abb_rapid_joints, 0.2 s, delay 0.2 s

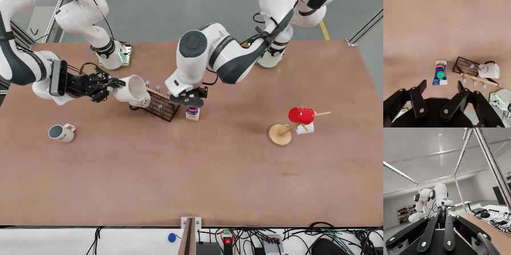R joints 39 -1 -39 -139 104 83 -124, 482 -246 455, 10 96 26, 97 -4 -23, 16. L joints -28 29 -26 -82 4 105 -43, 435 7 282, -16 -7 -99, -15 -98 9, 88. Camera 823 31 938, -34 -2 -94, 0 100 -2
T_ROB_R: MoveAbsJ [39.2,-1.1,-39.3,-139.0,103.8,82.6,-123.8], vmax, fine, tool0;
T_ROB_R: g_MoveTo 16.5;
T_ROB_L: MoveAbsJ [-28.3,29.5,-26.2,-81.8,4.2,105.0,-42.9], vmax, fine, tool0;
T_ROB_L: g_MoveTo 87.9;

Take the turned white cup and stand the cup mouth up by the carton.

T_ROB_R: g_MoveTo 0.0;
T_ROB_L: MoveAbsJ [-15.6,22.7,-33.3,-91.1,-18.9,122.2,-27.0], vmax, fine, tool0;
T_ROB_L: g_MoveTo 88.6;
